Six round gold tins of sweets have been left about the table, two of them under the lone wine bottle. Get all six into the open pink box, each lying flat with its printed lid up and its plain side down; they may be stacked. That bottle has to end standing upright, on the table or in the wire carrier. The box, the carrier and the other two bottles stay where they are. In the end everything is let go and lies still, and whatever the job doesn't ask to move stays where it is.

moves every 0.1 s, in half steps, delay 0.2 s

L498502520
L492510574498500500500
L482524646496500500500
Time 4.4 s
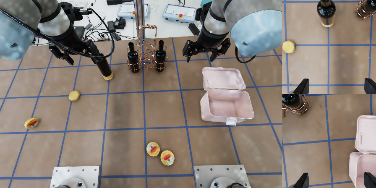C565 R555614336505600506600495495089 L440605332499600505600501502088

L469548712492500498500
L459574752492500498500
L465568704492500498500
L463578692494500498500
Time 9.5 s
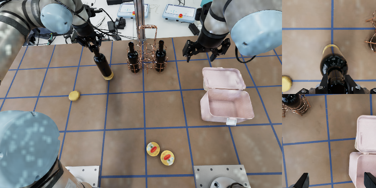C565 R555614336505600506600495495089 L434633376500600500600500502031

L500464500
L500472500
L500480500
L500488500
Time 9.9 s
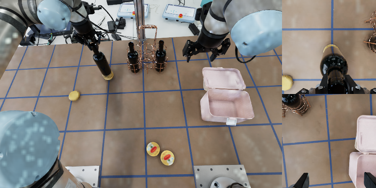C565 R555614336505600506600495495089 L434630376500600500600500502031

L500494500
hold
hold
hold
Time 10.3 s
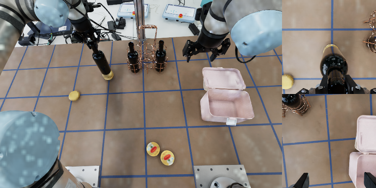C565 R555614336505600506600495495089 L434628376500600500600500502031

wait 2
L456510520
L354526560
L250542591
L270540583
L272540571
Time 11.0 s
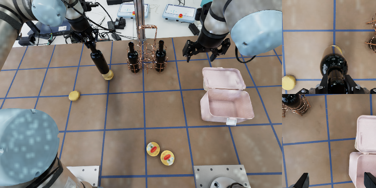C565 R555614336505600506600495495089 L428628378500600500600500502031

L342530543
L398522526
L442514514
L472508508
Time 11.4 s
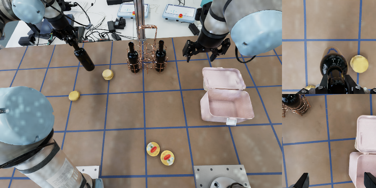C565 R555614336505600506600495495089 L401632387500600500600500502031

L486506504
L494504502
hold
L504502500
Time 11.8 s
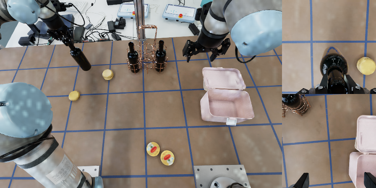C565 R555614336505600506600495495089 L396633389500600500600500502031

L506500498
L506500498
L506500498
L504500498
hold
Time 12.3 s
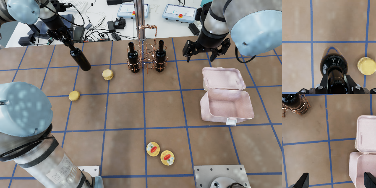C565 R555614336505600506600495495089 L396634389500600500600500502031

hold
L500496500
L498496500
hold
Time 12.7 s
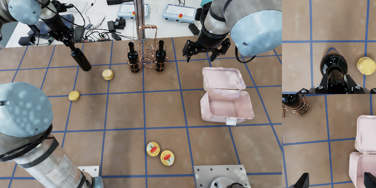C565 R555614336505600506600495495089 L396634389500600500600500502031

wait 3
L498508500
L500514500
L500520500
L500524500
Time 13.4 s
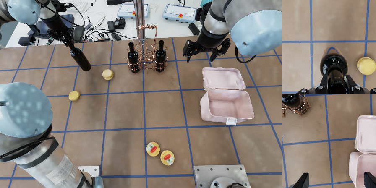C565 R555614336505600506600495495089 L396634389500600500600500502031

L500524500
L500524500
L500522500
L500520500
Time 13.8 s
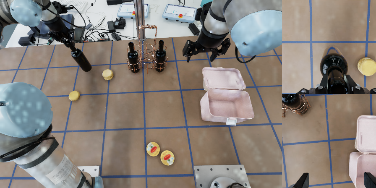C565 R555614336505600506600495495089 L396636389500600500600500502031

L500520500
L502518500
L502518500
L502518500
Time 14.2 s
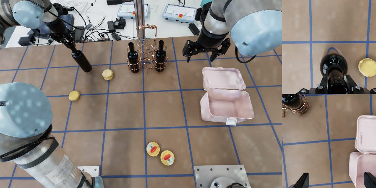C565 R555614336505600506600495495089 L396638389500600501600500502031

L502518500
L500518500
L500516500
L500516500
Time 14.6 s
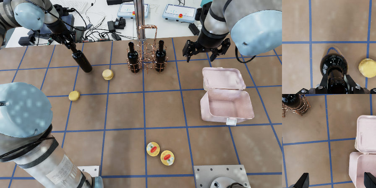C565 R555614336505600506600495495089 L396639389500600501600500502031

L502516500
L502516500
L502516500
L502516500
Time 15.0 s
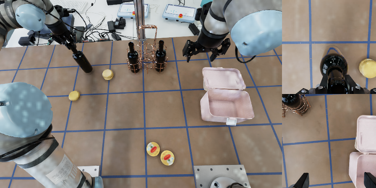C565 R555614336505600506600495495089 L396640389500600501600500502031

L500516500
L500516500
L500516500
L502514500
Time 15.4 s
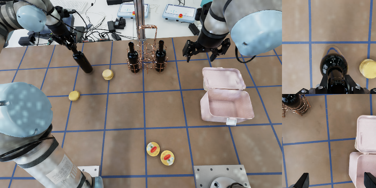C565 R555614336505600506600495495089 L396641389500600501600500502031

L502512500
L502510500
L502510500
L500508500
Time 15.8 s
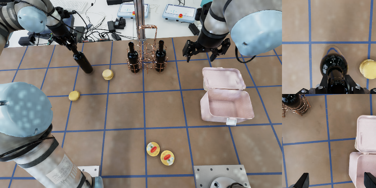C565 R555614336505600506600495495089 L396642389500600501600500502031

L500506500
hold
hold
hold
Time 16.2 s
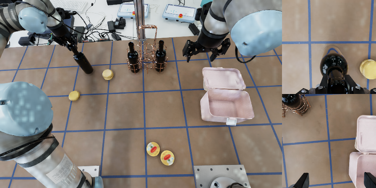C565 R555614336505600506600495495089 L396643389500600500600500502031

hold
hold
L500498500500500500540
L500498500500500500540
L500498498500500500540
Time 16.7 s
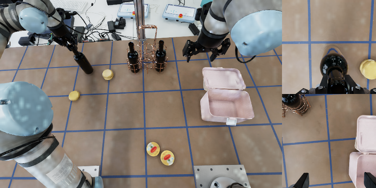C565 R555614336505600506600495495089 L396643389500600500600500502031

L500498498500500500540
L500486500500500500540
L500474500500500500539
L500462500500500500523
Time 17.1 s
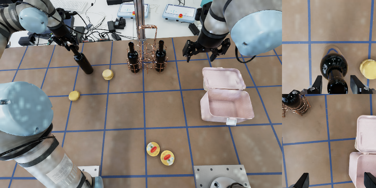C565 R555614336505600506600495495089 L396644389500600500600500502057

L500456500500500500518
L500452500500500500517
L500450500500500500509
L500448500
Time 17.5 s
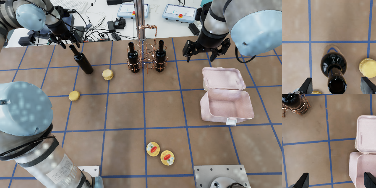C565 R555614336505600506600495495089 L396640389500600500600500502084

L500450500
L500462500
L500474500
L500484500
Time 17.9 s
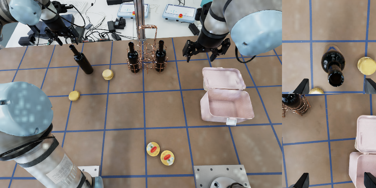C565 R555614336505600506600495495089 L396635389500600499600500502088

L500490500
L500494500
hold
hold
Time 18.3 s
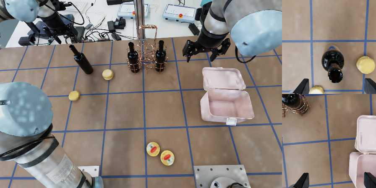C565 R555614336505600506600495495089 L396632389500600499600500502088

hold
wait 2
L560504492
L670504467
L724502451
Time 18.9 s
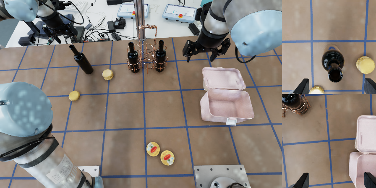C565 R555614336505600506600495495089 L396632389500600500600500502088

L696502453
L640500462
L578500476
L538500488
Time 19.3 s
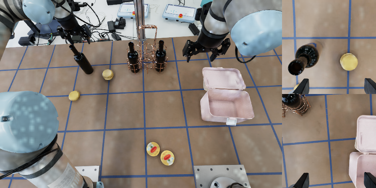C565 R555614336505600506600495495089 L415632385500600500600500502088

L518500494
L508502498
hold
hold
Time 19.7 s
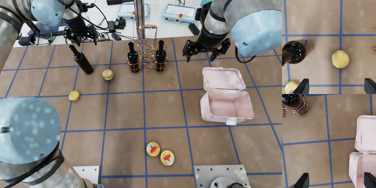C565 R555614336505600506600495495089 L424632383500600500600500502088

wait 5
L502522502
L512580504
L526658502
L542732490
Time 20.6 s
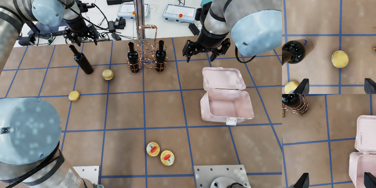C565 R555614336505600506600495495089 L425633383500600500600500502088

L538702488
L544726468
L544718454
L540690452
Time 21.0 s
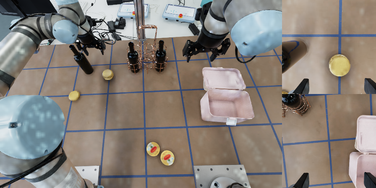C565 R555614336505600506600495495089 L428654383500600500600500502088

L530640460
L520588472
L512548484
L506524490
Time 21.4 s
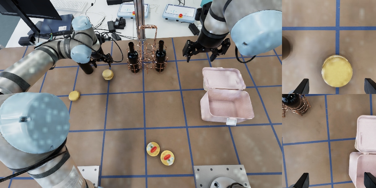C565 R555614336505600506600495495089 L432675378500600500600500502088

L504512494
L502506496
L502502500
hold
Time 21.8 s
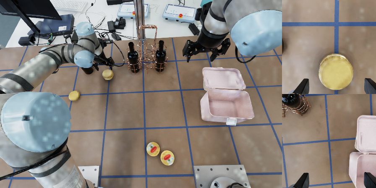C565 R555614336505600506600495495089 L433681376500600500600500502088

hold
hold
L500496502
L500496502
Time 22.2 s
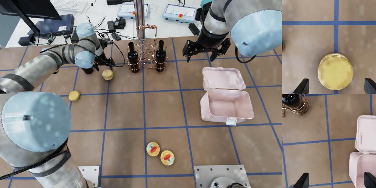C565 R555614336505600506600495495089 L434681376500600500600500502088

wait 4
L500512498
L500524496
L502536496
L502546494
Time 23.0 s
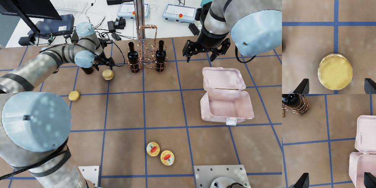C565 R555614336505600506600495495089 L434681376500600500600500502088

L502538494
L502538494
L500538496
L500538496
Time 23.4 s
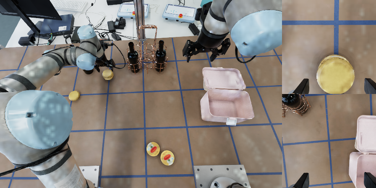C565 R555614336505600506600495495089 L434685376500600500600500502088

L500540496
L500538498
L500530498
L500526498
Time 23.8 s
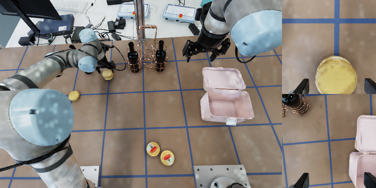C565 R555614336505600506600495495089 L434689376500600500600500502088

L500524498
L500518498500500500460
L500514498500500500460
L500510498500500500460
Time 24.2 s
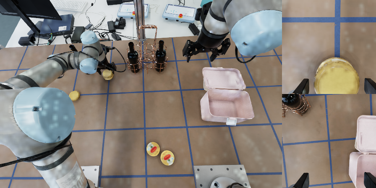C565 R555614336505600506600495495089 L434692376500600500600500502088

L500506498
L500504498500500500460
L500504496500500500460
L500504496498500500460
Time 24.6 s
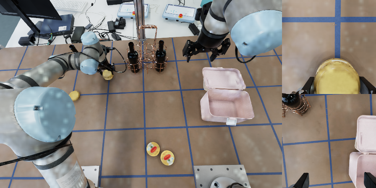C565 R555614336505600506600495495089 L434693376500600500600500502072

L500504496498500500460
L500504496
L500504496
L500504496
L500504496
L500504496
L500504496
L500504496
L500504496
L500496496
L500490496
L500478496
L500466498
L500456500
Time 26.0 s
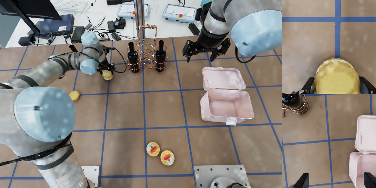C565 R555614336505600506600495495089 L434693376500600500600500502072

L500456504
L500466502
L500476502
L500484502
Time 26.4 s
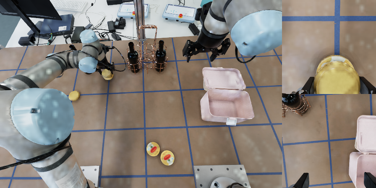C565 R555614336505600506600495495089 L434689375500600499600500502072

L500488502
L500490504
L500492502
L500494502
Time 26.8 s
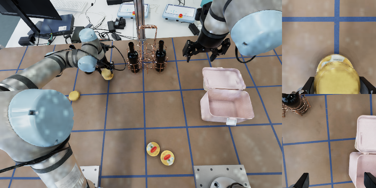C565 R555614336505600506600495495089 L434688375500600499600500502072

hold
hold
hold
hold
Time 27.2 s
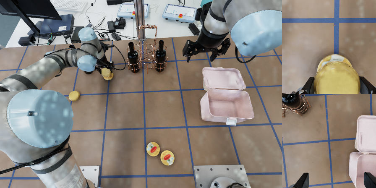C565 R555614336505600506600495495089 L434687375500600500600500502072

hold
R498506498498502502500
R490520490488506506500
R480542476474514514500
R466566460458524522500
R452584442440536530500
R438592426424548536500
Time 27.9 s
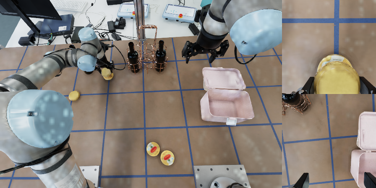C565 R554616335503600502600497493089 L434687375500600500600500502072

R424588414408560540500
R414574410394572542500
R406552414382582540500
R400526428374590536500
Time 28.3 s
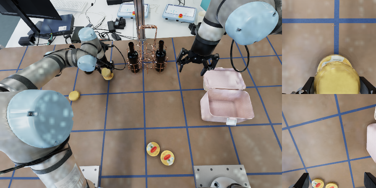C565 R548626328489597478597506479089 L434687376500600500600500502072

R400502452366596530500
R404480480362598524500
R414466514360596518500
R426460544362592512500
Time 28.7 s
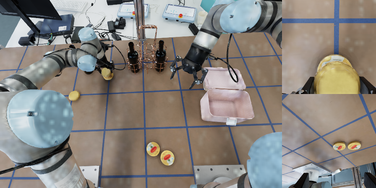C565 R535632317457568441580499440089 L434687376500600500600500502072

R440462570368586508500
R454468586378576504500
R468476590392564500500
R480486584412550500500
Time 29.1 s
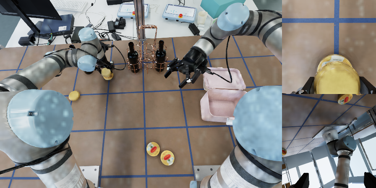C565 R526628320428527436554463424089 L434687375500600500600500502072

R488492566434536498500
R494498546458522498500
R498500528476514500500
R500500514488508500500
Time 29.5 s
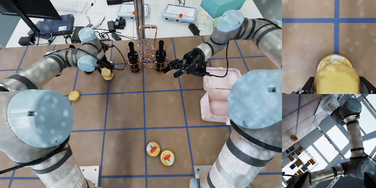C565 R522625329415504448537435434089 L434687375500600500600500502072

R500500508494504500500
hold
hold
hold
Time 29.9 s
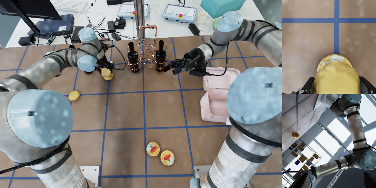C565 R522625332413500451534430438089 L434687375500600500600500502072

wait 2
L504498500502502500490
L516488502508506498490
L532474502518514494490
L552452502530522490490
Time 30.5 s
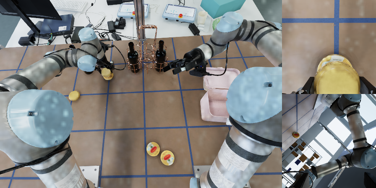C565 R522625332412500452534429438089 L434687375500600500600500502072

L574430500542532488490
L592410494552540486490
L608392484562548486490
L618374470568554486490
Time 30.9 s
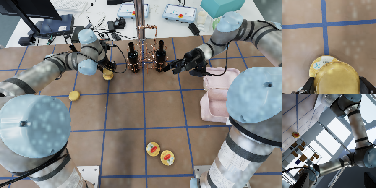C565 R522625332413500452534429438089 L439683376504599510600497494072

L624360454574558486490
L626350438576560488490
L622346422578560492490
L616348410576558494490
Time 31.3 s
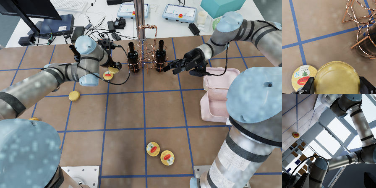C565 R522625332413500452534429438089 L453669373514593534596496472072

L604358404572554498490
L590372404564548498490
L572394412554538500490
L554420432540528500490
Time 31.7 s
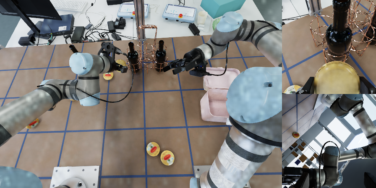C565 R522625332413500452534429438089 L467652363528578556586506449072

L534448454526518500490
L520468472516510500490
L510482486508506500490
L506490492
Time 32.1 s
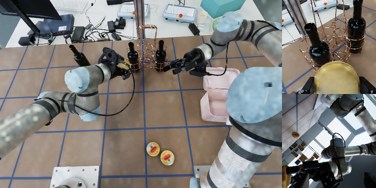C565 R522625332413500452534429438089 L474642355536567565579515441072

L502492496
L502494498
L502496498
hold
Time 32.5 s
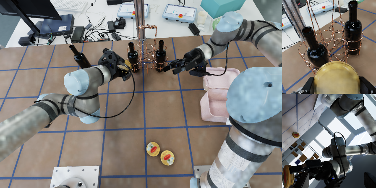C565 R522625332413500452534429438089 L475640353537565566578517440072

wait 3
L502500502502500500490
L514494506506504498490
L530488510514510496490
L550482512522518492490
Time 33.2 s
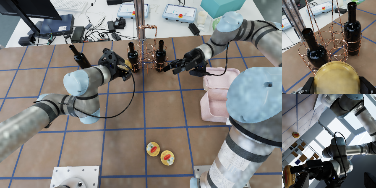C565 R522625332413500452534429438089 L475639353537565567577518439072

L570472512532528490490
L586464508540536488490
L600456500548542488490
L610452486556546488490
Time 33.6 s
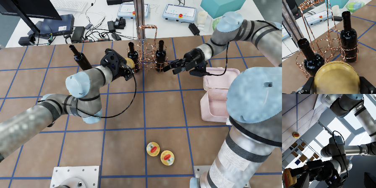C565 R522625332413500452534429438089 L481637354544558569574521436072

L616450470562550488490
L616452452566552490490
L614456434568554490490
L608464418568554492490
